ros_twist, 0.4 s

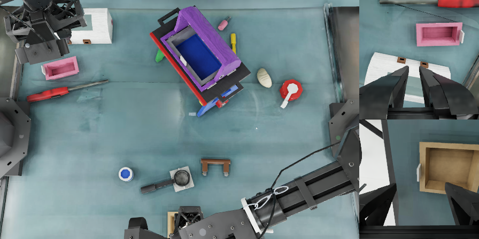R -250 -18 72, -19 3 -98, 98 1 -19, 61. L 201 271 143, 1 1 -100, -27 96 1, 12. Camera -155 2 783, 26 0 -97, 1 -100 0

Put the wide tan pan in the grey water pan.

right_twist: {linear: {x: 0.097, y: -0.038, z: 0.085}, angular: {x: 0.22, y: -0.18, z: -0.34}}
right_gripper: {position: 0.065}
left_twist: {linear: {x: 0.000, y: 0.000, z: 0.000}, angular: {x: 0.00, y: 0.00, z: 0.00}}
left_gripper: {position: 0.013}
